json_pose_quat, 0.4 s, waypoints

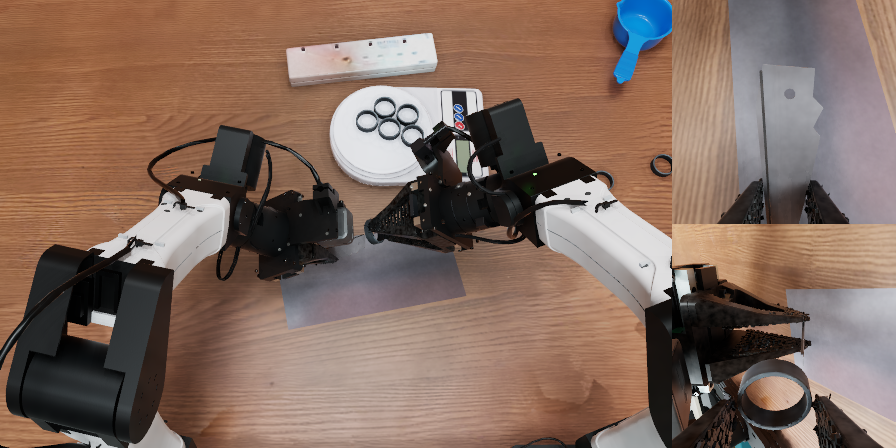R 289 -5 115, -1 81 -59, -1 -59 -81, 31. L 285 64 52, -2 -68 -74, -100 -2 4, 17. Camera 21 46 901, 33 1 -94, -2 -100 -1
{"right": {"position": [0.289, -0.005, 0.115], "rotation": [0.455, -0.891, 0.004, 0.008], "gripper": 0.031}, "left": {"position": [0.285, 0.064, 0.052], "rotation": [0.267, 0.669, -0.648, 0.247], "gripper": 0.017}}

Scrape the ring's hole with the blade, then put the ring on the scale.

{"right": {"position": [0.288, -0.005, 0.115], "rotation": [0.455, -0.890, 0.004, 0.009], "gripper": 0.000}, "left": {"position": [0.292, 0.055, 0.069], "rotation": [0.268, 0.655, -0.653, 0.269], "gripper": 0.000}}
